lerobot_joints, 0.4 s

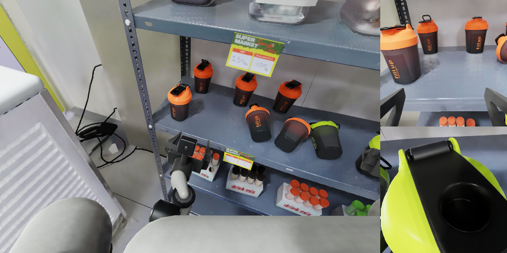R joints 37 26 56 -135 44 49 -2, 384 -516 69, 78 -38 -50, -43 -90 1, 78. L joints 41 22 -20 -135 -14 -2 1, 449 45 73, 95 -30 4, -30 -95 -10, 89. Torso joints 688. Base. Camera 63 62 532, 70 -1 -72, 0 -100 1
{"right_j1.pos": 37.4, "right_j2.pos": 26.2, "right_j3.pos": 55.5, "right_j4.pos": -134.9, "right_j5.pos": 43.7, "right_j6.pos": 48.9, "right_j7.pos": -1.8, "right_grip.pos": 87, "left_j1.pos": 41.0, "left_j2.pos": 21.6, "left_j3.pos": -19.8, "left_j4.pos": -135.5, "left_j5.pos": -13.9, "left_j6.pos": -2.0, "left_j7.pos": 1.3, "left_grip.pos": 99, "t1.pos": 688.2, "forward.pos": 0.0, "left.pos": 0.0, "turn_left.pos": 0.0}

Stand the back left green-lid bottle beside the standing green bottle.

{"right_j1.pos": 37.7, "right_j2.pos": 25.8, "right_j3.pos": 55.4, "right_j4.pos": -134.9, "right_j5.pos": 43.6, "right_j6.pos": 49.3, "right_j7.pos": -1.5, "right_grip.pos": 100, "left_j1.pos": 40.1, "left_j2.pos": 21.6, "left_j3.pos": -17.6, "left_j4.pos": -137.4, "left_j5.pos": -10.8, "left_j6.pos": 1.7, "left_j7.pos": -1.5, "left_grip.pos": 88, "t1.pos": 688.2, "forward.pos": 0.0, "left.pos": 0.0, "turn_left.pos": 0.0}
